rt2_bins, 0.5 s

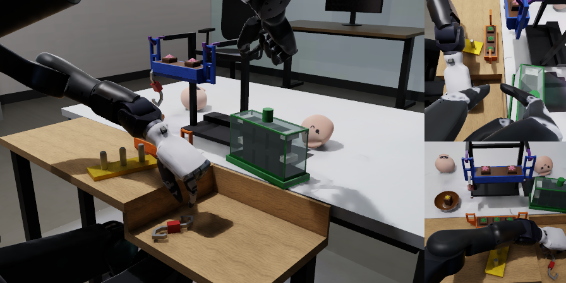R 514 -244 282, 1 70 -71, 100 -1 0, 13, tips -4 99 166, -4 132 182, -15 93 120, -33 96 122, -55 97 119. L 386 -196 -12, 2 -4 -100, 0 -100 4, 21, tips 0 111 158, 0 156 167, 8 104 106, 27 105 107, 46 109 110. Camera -155 -801 418, 67 66 -34, 70 -72 -1

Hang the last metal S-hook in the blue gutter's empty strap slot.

0 128 129 129 128 128 128 202 128 128 128 128 128 128 128 128 128 128 128 128 128 128 128 126 123 117 126 130 126 203 128 128 128 128 128 128 128 128 128 128 128 128 128 128 128
